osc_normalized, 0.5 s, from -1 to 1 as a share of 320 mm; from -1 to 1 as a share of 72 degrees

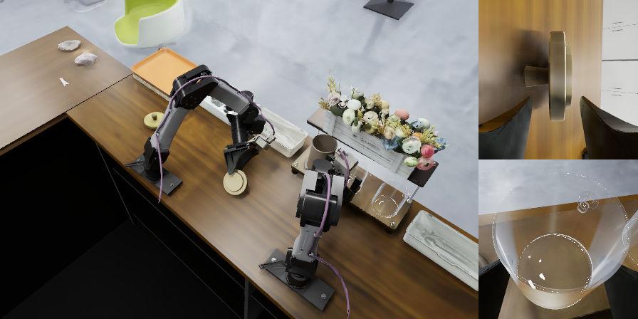R 363 -264 88, 94 -27 -20, -27 -96 3, 85. L 170 72 49, -62 -66 -43, -60 3 80, 48. Camera -430 -443 1092, 49 40 -78, 63 -78 -1

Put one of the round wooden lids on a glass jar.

[-0.002, -0.001, 0.001, 0.000, 0.000, 0.000, -0.02, 0.001, 0.000, -0.001, -0.003, -0.002, -0.001, 1.00]
